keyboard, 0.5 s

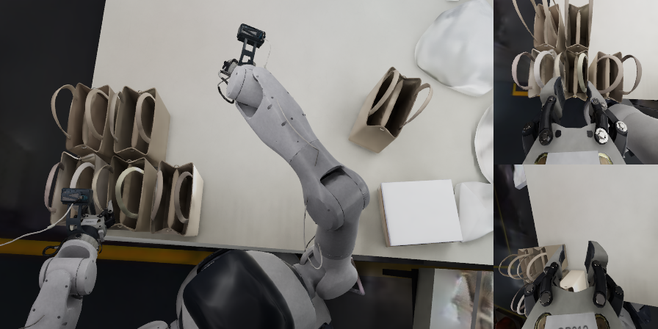R -27 1068 529, -14 77 62, 92 33 -20, 39. L -387 1082 140, 1 67 74, 100 0 -1, 41. Camera 1510, 0 97 22, 100 0 0

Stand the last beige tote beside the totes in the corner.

R> d88 f15 s17 k8 e3 j1 z2
